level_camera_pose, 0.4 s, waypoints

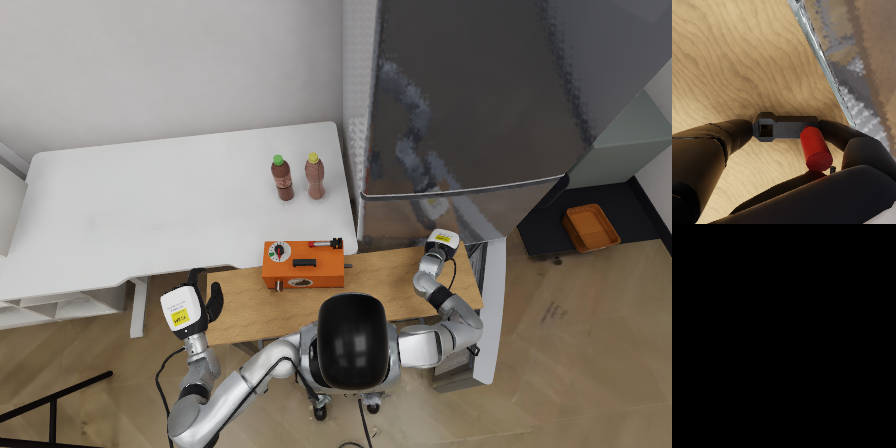R 306 1103 453, -3 100 2, 40 0 92, 58, tips -18 86 193, -20 158 200, -18 101 111, -37 101 107, -57 105 101. L -338 900 313, 20 50 84, -50 -69 53, 35, tips 10 96 192, 12 147 196, 12 102 112, 31 108 109, 50 113 101. Camera 1120, -1 89 46, 100 1 0
R577776363497600502540500592058t500500500i500500500m500500500r500500500l500500500 L415725328520550584450431553035t500500500i500500500m500500500r500500500l500500500

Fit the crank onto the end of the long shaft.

R577773363497600502540500592012i500501500 L415725328519550584450431553042i500499500
